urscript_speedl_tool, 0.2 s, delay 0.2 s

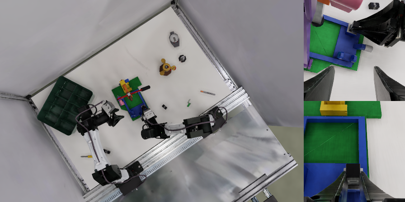R -46 1363 61, -45 27 85, 88 -1 47, 16. L -176 1218 27, 78 46 43, 60 -35 -72, 47. Camera 1425, 0 100 8, 100 0 0

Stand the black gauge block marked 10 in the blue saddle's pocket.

speedl(in_tool([-0.017, 0.001, 0.007, 0.00, 0.00, 0.00]), a=5) # right
rq_move(255) # right
speedl(in_tool([0.000, 0.000, 0.000, 0.00, 0.00, 0.00]), a=5) # left
rq_move(113) # left
